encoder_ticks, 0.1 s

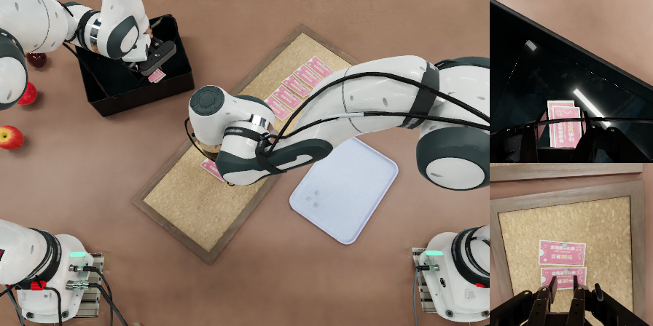R joints 51 40 17 -96 -16 135 119, 267 96 58, 0 0 -100, -68 -73 0, 29. L joints -16 34 -4 -111 6 145 109, 584 320 33, 0 1 -100, -73 69 1, 59. Camera -91 12 1038, 34 1 -94, 0 -100 -1
2629,2509,2242,950,1861,3588,3407,29,1868,2429,2000,782,2112,3699,3292,59

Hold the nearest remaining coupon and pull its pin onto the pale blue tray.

2629,2509,2242,950,1861,3589,3407,29,1867,2393,1998,769,2109,3676,3289,59
